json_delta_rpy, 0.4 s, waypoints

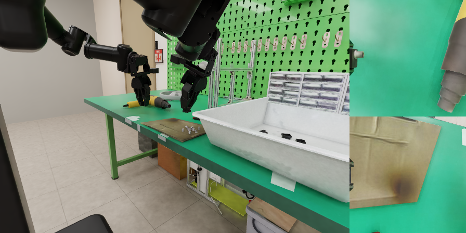R 486 -121 96, 0 38 -92, 99 14 5, 20. L 453 177 63, 12 3 -99, 33 -95 1, 26. Camera -11 -660 255, 60 75 -27, 78 -63 0

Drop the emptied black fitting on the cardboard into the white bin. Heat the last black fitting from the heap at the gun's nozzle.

{"right": {"position": {"x": 41.2, "y": -94.5, "z": 63.4}, "rotation": {"roll": -7.3, "pitch": -10.6, "yaw": -7.0}, "grip": 0.00}, "left": {"position": {"x": 11.4, "y": -6.9, "z": 6.0}, "rotation": {"roll": 9.8, "pitch": -6.2, "yaw": -36.6}, "grip": 0.00}}
